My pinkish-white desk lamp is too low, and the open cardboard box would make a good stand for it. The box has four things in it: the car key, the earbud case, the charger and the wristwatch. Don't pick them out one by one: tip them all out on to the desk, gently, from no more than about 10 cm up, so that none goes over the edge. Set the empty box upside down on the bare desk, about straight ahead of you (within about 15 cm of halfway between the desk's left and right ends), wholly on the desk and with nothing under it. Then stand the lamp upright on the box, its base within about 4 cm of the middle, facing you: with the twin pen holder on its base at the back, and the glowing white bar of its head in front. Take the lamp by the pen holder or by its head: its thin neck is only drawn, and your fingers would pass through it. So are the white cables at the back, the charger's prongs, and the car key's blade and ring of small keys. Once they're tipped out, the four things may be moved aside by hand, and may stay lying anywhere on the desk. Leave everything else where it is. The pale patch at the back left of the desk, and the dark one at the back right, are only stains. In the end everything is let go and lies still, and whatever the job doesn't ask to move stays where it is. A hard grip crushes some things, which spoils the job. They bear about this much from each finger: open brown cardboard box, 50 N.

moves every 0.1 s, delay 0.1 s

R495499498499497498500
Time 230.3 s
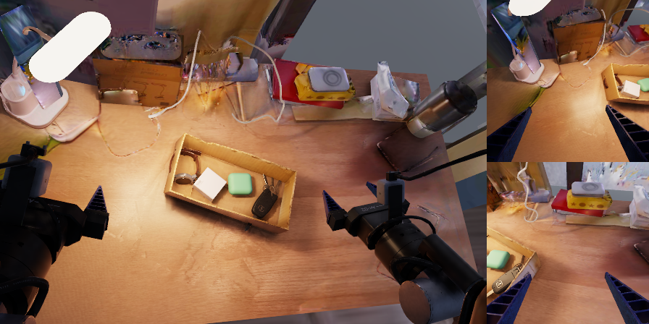C566 R602688309479557579597500525104e627644191 L471661294514561578599498484104e463631177

R489498497497495497500
R478495495495490494493
R471493493494486491492e522506532
R467492493494484490490e523507541
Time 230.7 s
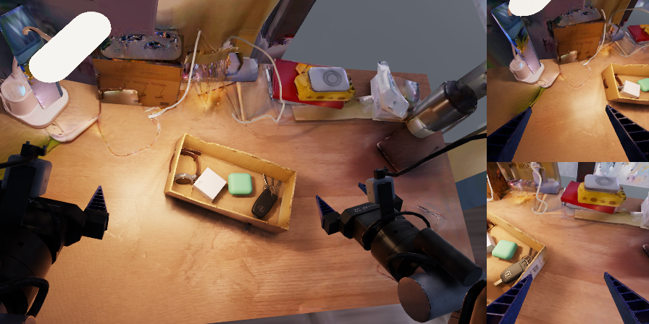C566 R596688307476564572594496535099e629646195 L471661294514561578599498484104e463631177

R466492493493484490494
R466492493493484491489
R467493493494484491491
R466495492493484490485
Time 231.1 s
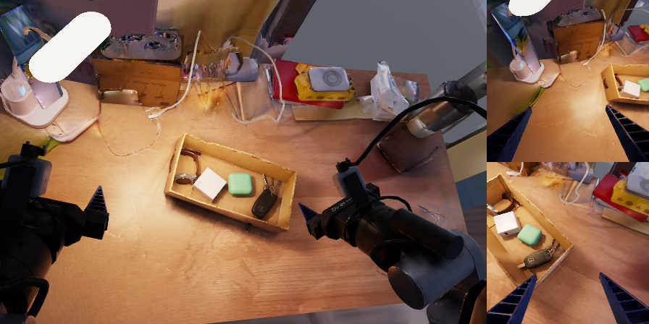C566 R583686304471576558582489556087e633649213 L471661294514561578599498484104e463631177

R466497492492484490489e491502556
R466497492493484491483e490498558
R469499493493484490488
R467501492492484490485
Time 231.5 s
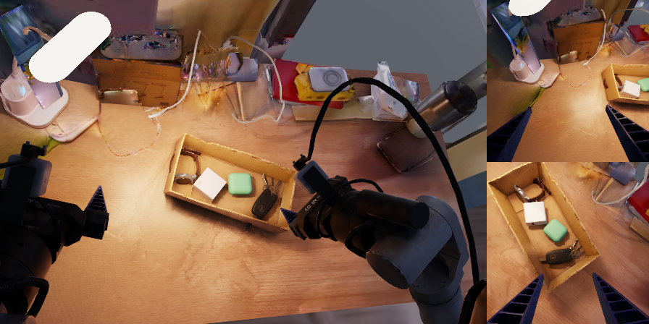C566 R570685300470586542566487574067e629650234 L471661294514561578599498484104e463631177

R467501492492485490491e477488550
R469503492493485490489e479484548
R475504495494486490493
R481503495495490494500
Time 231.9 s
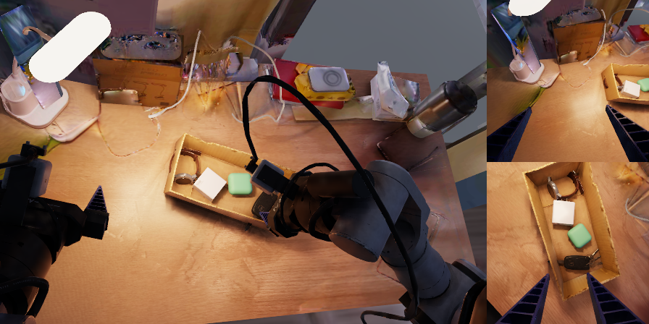C566 R557686297475594525547489588052e621646252 L471661294514561578599498484104e463631177

R485502496496493495493e489486524
R486503496496493495493e492484526
R488502499498493495495
R490502498498495496500
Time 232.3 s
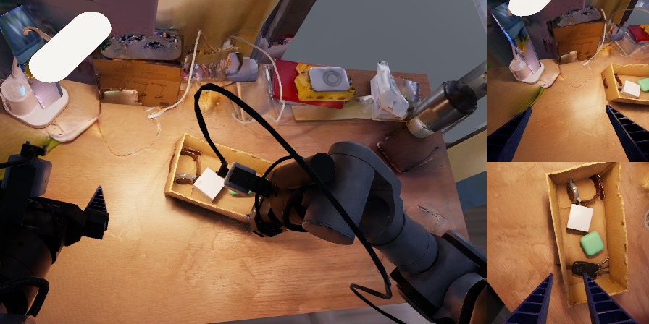C566 R550687295480597516536492593043e615640262 L471661294514561578599498484104e463631177

R491502497498495497500e495487516
R494501498498497498500e501485518
R497501501499498498500
R495501499499497498500
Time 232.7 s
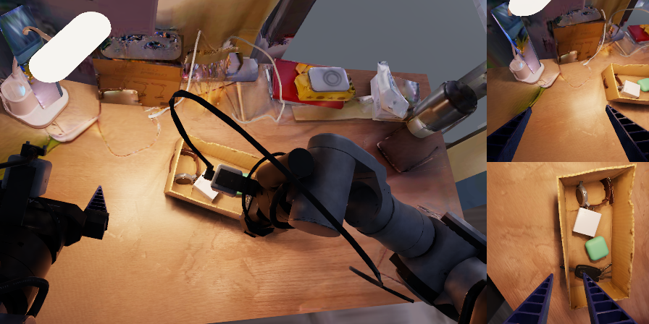C566 R547687295482598512531494595043e613636267 L471661294514561578599498484104e463631177

R494501498499497498500e497487513
R494501498498497498500e498484516
R498501502500498498500
hold
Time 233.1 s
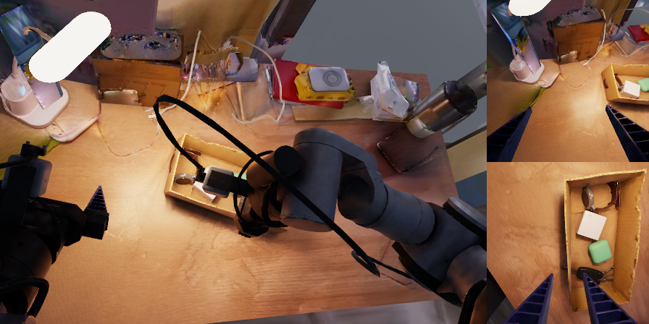C566 R545688294484598510527495596043e612632272 L471661294514561578599498484104e463631177

Re501496504
Re501496504
hold
hold
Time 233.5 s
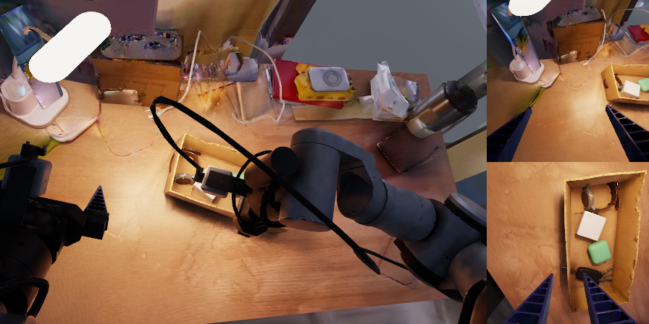C566 R545688294485598510526494596043e612631273 L471661294514561578599498484104e463631177

hold
R497512500503499499500
R494524501506499498500
R494533500506499498489
R495536501505499499489e498499501
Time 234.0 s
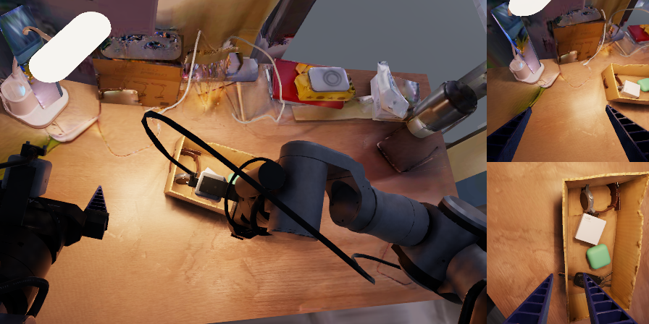C566 R543694295486598516525488596041e611632272 L471661294514561578599498484104e463631177

R497527500502500499493e500494506
R500520504501500498490
R498519504501500500491
R499513502500500500472
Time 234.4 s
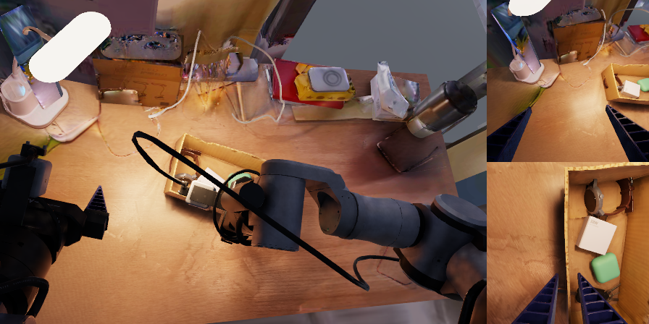C566 R541704296487597519525485596026e610632272 L471661294514561578599498484104e463631177

R501506499499500500476
R499502499500499500488
R498502500500499500494e499494506
R498496500498501501494e499491508
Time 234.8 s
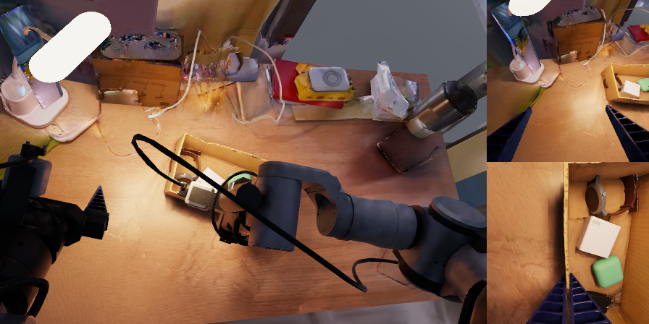C566 R542707296487597519525485596007e609632272 L471661294514561578599498484104e463631177

R498491500497503501494
R499482501494506502494
R500474503491509503494
R506473506489511505494
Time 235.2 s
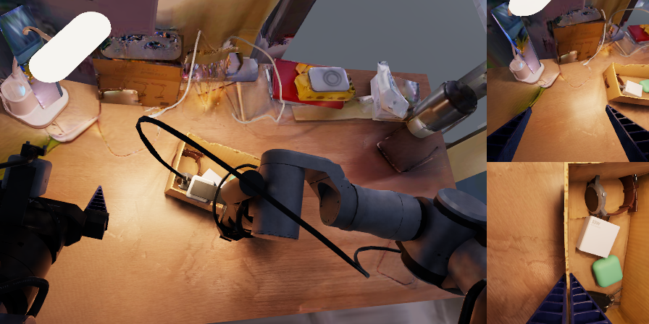C566 R542703296487598512531493595007e610629274 L471661294514561578599498484104e463631177

R510476506488513506494
R516479506487514507494e524490508
R517480504487513507494e528490507
R521482507488513507494
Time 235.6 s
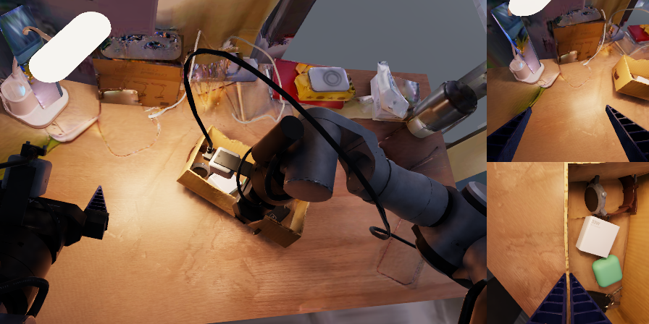C566 R547694297479598497547513587007e618626276 L471661294514561578599498484104e463631177

R521483505488513509494
R526486504488514509494
R526486504488513510494
R527488505488513510494
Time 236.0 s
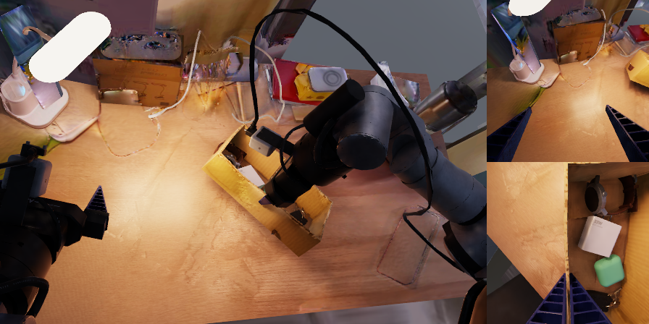C566 R557688298465593485560534573007e630625274 L471661294514561578599498484104e463631177

R528489506489514510494
R530490505490514511494
R530491505490514511494
R530492505490514512494
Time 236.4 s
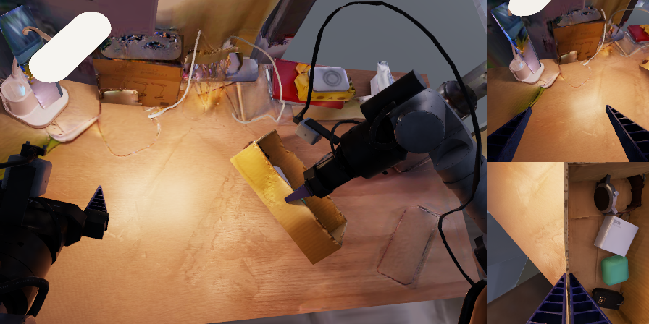C566 R569683299448583480565554554007e643626267 L471661294514561578599498484104e463631177

R529493505491514512494
R530495505492514512494
R529495505492514513494
R529496505492514514494
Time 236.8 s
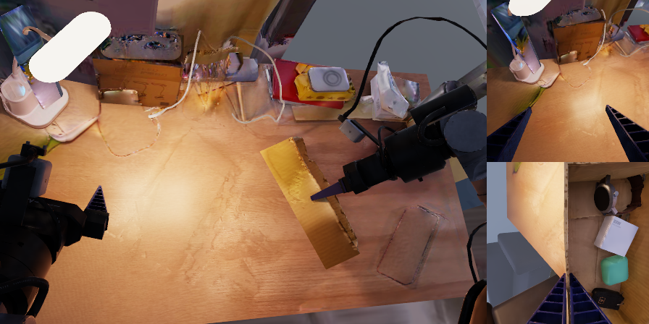C566 R581681300430569482562571534007e653627257 L471661294514561578599498484104e463631177

R529497505493514514494
R528498503494514514494
R526499502494514514494
R515499502496509508494
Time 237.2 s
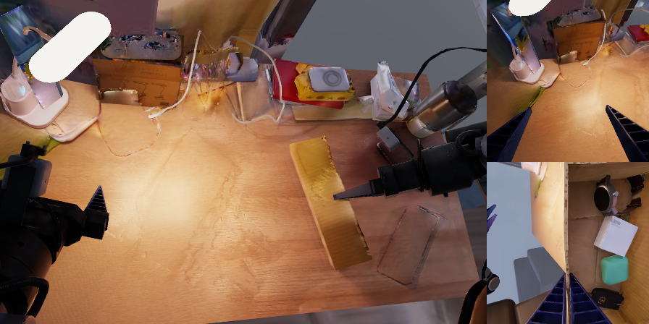C566 R592680301415552492551585517007e657629249 L471661294514561578599498484104e463631177

R512500502497508508494
R512498502498509511494
R513502500497509509494
R509500501498507509494
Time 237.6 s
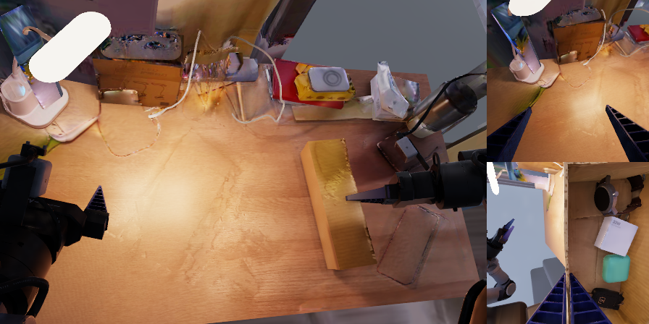C566 R598681301409541501541591508007e658631244 L471661294514561578599498484104e463631177

R508498502499507509494
R508500501498507507494
R506499501499505506494
R504498501499504506494
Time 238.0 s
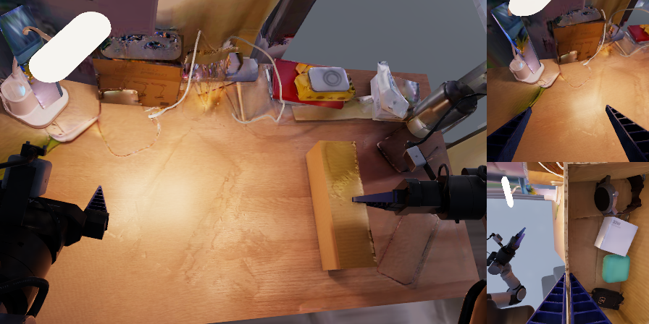C566 R601682301406532509532595503007e657633241 L471661294514561578599498484104e463631177

R505498501499504506494
R505498501499504505494e502499499
R504498502499504505494e502498499
R503499501500502502494
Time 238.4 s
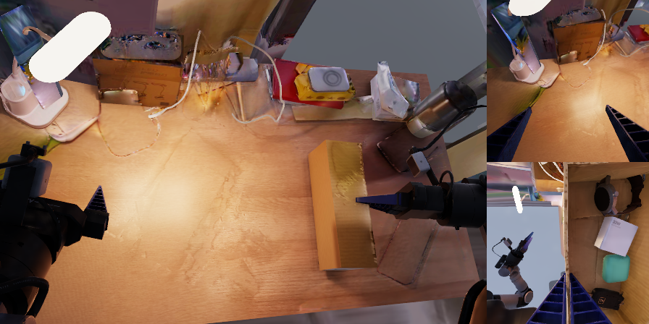C566 R603682301404525514526597500007e657634241 L471661294514561578599498484104e463631177

hold
R499497501
R499497501
R499497501
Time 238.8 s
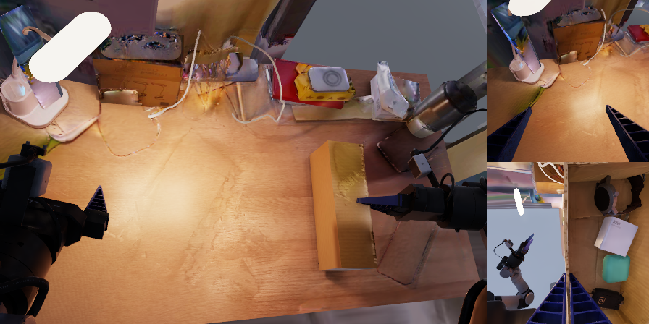C566 R604683301404525515525597499007e657634240 L471661294514561578599498484104e463631177

R499497501
hold
hold
hold
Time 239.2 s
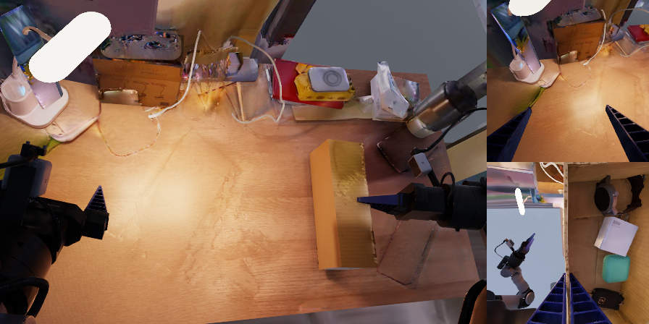C566 R604682301404524515524597500007e657634240 L471661294514561578599498484104e463631177

hold
R500503500
R500505500
R500506500
R499506499
R499507499
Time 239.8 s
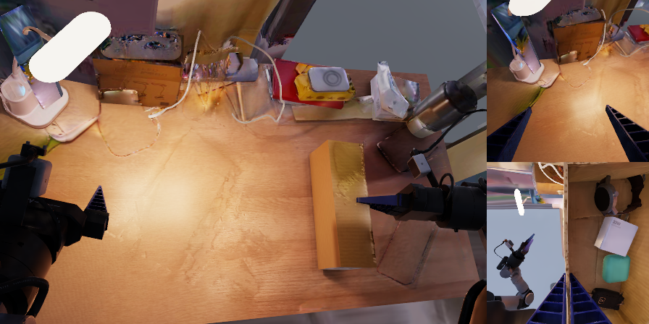C566 R604683301404524515524597500007e656634241 L471661294514561578599498484104e463631177

R499506499
R499506500
R499508500
R499508499
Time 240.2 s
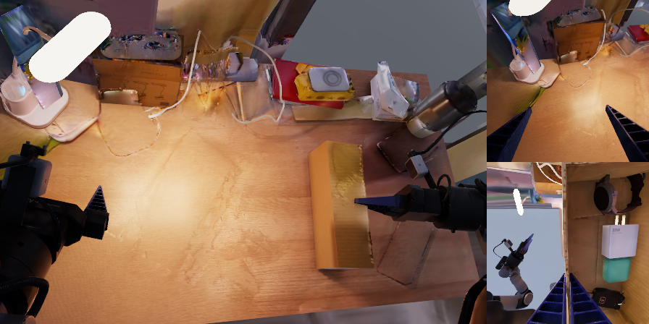C566 R604685301404523515524597501007e655634243 L471661294514561578599498484104e463631177

R500500500500500500494
R500500500
hold
hold
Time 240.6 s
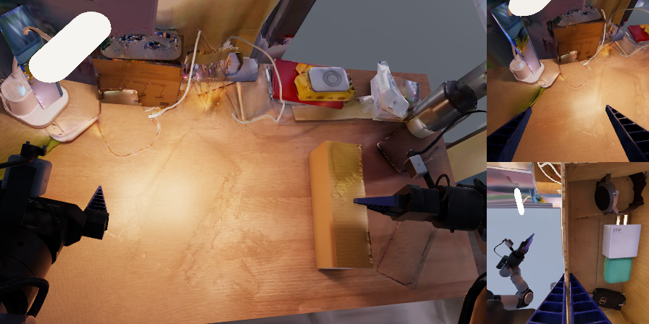C566 R604685301404523515523597501007e655634243 L471661294514561578599498484104e463631177

R501501500500500500520
R501501500500500500520
R508499499499499496522
R514497498497498492509
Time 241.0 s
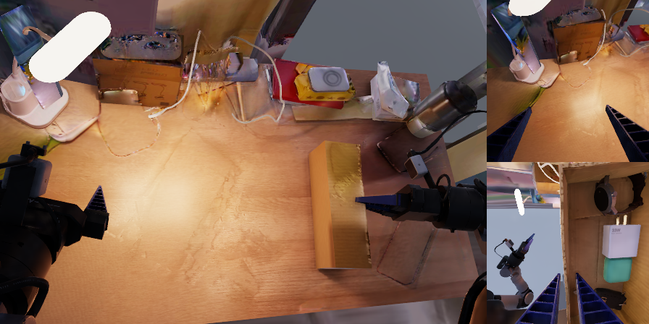C566 R604685301404523515524597500025e656633243 L471661294514561578599498484104e463631177

R517495497496498486518
R516494496496497483514
R506493496499496481523
R497495497500496481516
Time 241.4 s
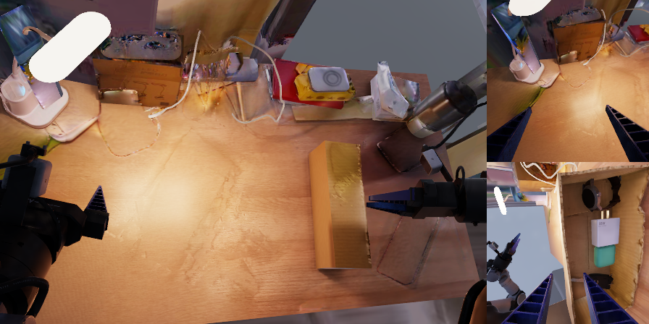C566 R611682301410543511543590495047e663627239 L471661294514561578599498484104e463631177

R491494496500495481524
R491494497500495481517
R491493498500495481525
R491493499500495481517
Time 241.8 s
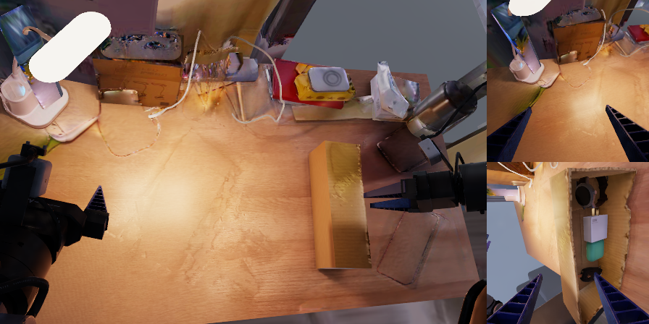C566 R608680300425566505566575495077e669619239 L471661294514561578599498484104e463631177

R491493500501495482522
R491493500501495483515
R495496500501496490509
R498499499501498497500
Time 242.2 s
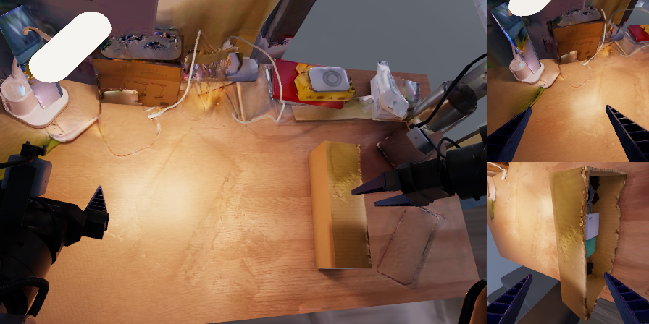C566 R605677300443582501582557499102e671613245 L471661294514561578599498484104e463631177

R502502499
hold
R502501501
hold
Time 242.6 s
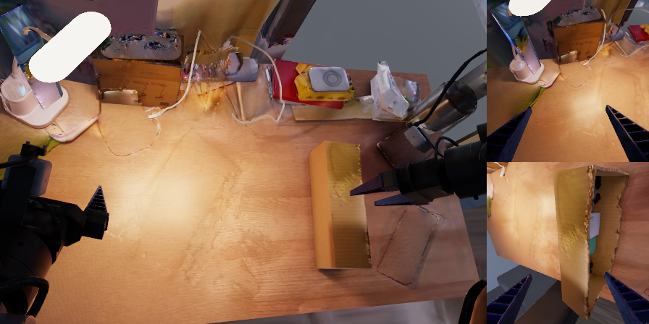C566 R605677300444583501583556500103e671612246 L471661294514561578599498484104e463631177

hold
R500502500500500497500
R499502500500500495500
R496502499501499490500
R496503500501499485500
R493502499502498483500
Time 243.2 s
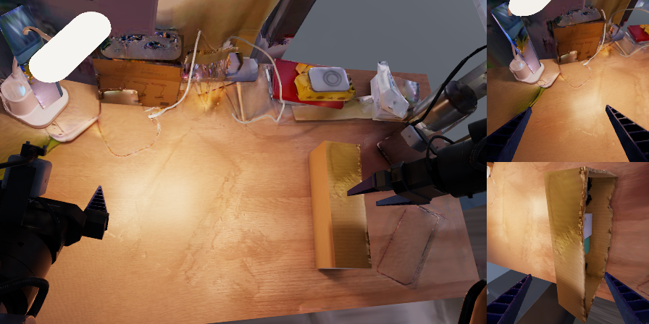C566 R605679300455589501589545498103e670611249 L471661294514561578599498484104e463631177

R493503499502498483500
R492503498501498483500
R492503499501498483500
R492503499502498483500
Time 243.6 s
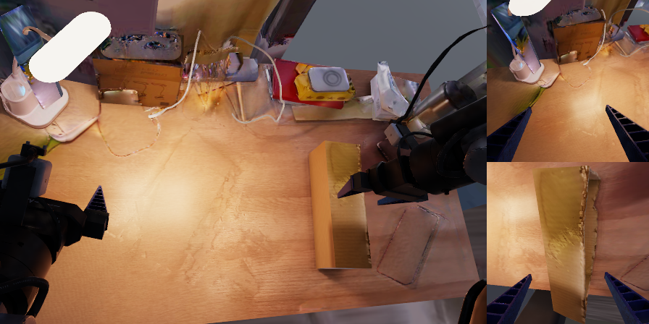C566 R604680300479598501598521499103e664611259 L471661294514561578599498484104e463631177

R493503499502498483500
R494505499501498485500
R495507500501499486500e475493525
R498515501500499490493e483491518
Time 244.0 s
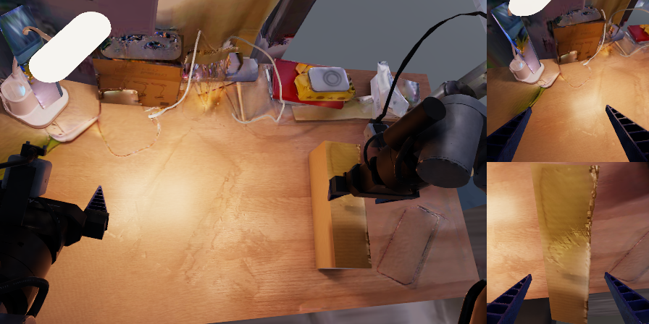C566 R602682300503600502600497500103e654613269 L471661294514561578599498484104e463631177

R500520502500499494493
R502521500500500497491
R500518499500500499495
R501511499500500500460e500495503
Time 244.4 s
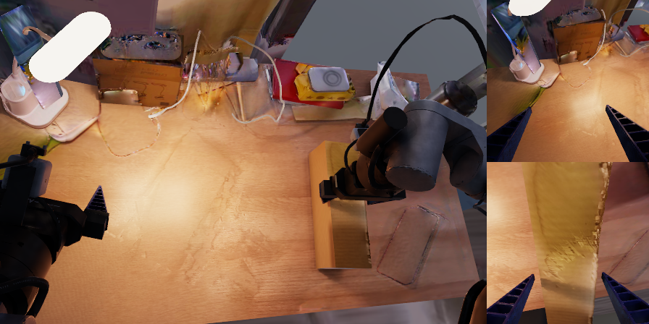C566 R602689301510599503599490501094e650612273 L471661294514561578599498484104e463631177

R500505499500499500460e501490505
R501501501500500499460
R500501500500500500460
R503500500499500503460
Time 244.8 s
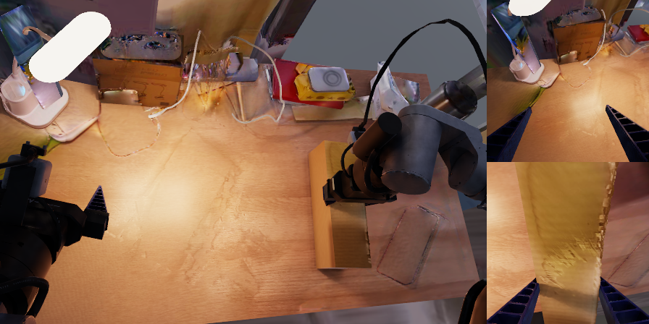C566 R602692301511599503599489501072e650610273 L471661294514561578599498484104e463631177

R505498501499500506460
R511495502498500512490
R515492502497500517490
R519492503498501518490
